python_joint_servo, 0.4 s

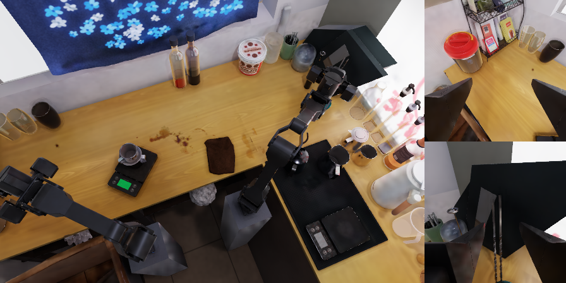R joints -58 109 76 23 0 0, 307 -703 232, 52 -83 -19, -85 -53 0, 50. L joints 45 69 74 -44 0 0, 248 461 291, 55 56 -62, 71 -70 -1, 86. Camera -195 17 1143, 40 -15 -90, -36 -93 0
right.servo_j([-1.015, 1.905, 1.321, 0.395, 0.002, 0.001])
right.gripper.move(0.050)
left.servo_j([0.790, 1.205, 1.294, -0.760, -0.003, 0.006])
left.gripper.move(0.086)

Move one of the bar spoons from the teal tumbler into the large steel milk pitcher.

right.servo_j([-1.013, 1.951, 1.373, 0.387, 0.004, 0.001])
right.gripper.move(0.015)
